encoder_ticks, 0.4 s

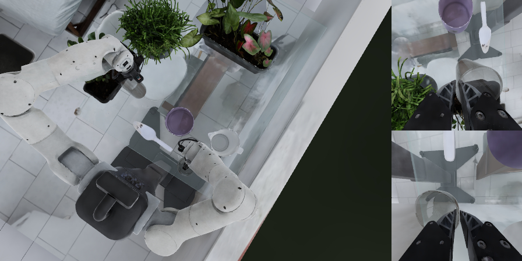R joints 32 -68 -65 -124 84 32 13, 226 -137 55, -18 0 -98, 98 0 -18, 6. L joints 119 48 -110 -100 -43 13 -68, 398 291 267, -1 1 -100, -98 17 1, 4. Camera 302 -111 1191, 6 4 -100, 58 -82 0
2410,1275,1308,634,2998,2409,2195,6,3399,2589,791,908,1561,2193,1279,4

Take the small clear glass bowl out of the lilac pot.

2391,1267,1309,649,2998,2407,2192,24,3399,2589,791,908,1561,2193,1279,0
